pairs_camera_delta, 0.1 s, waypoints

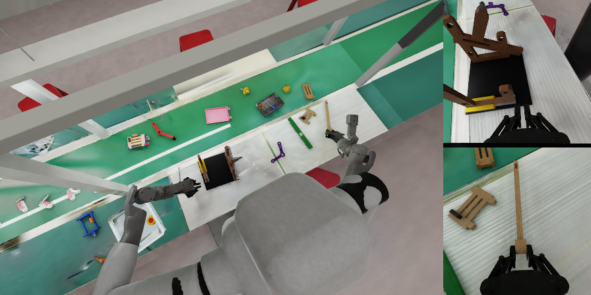R 585 -88 1048, 4 -47 88, 100 7 -1, 18. L -107 179 913, 75 -3 66, 26 93 -25, 7. Camera 1014, 0 -29 -96

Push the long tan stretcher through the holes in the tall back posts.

R: position x=-40 y=-6 z=-19 rotation rx=+0.4 ry=-5.7 rz=-16.3 grip=-18 | L: position x=+70 y=-3 z=-9 rotation rx=-1.1 ry=-16.5 rz=+10.3 grip=-1
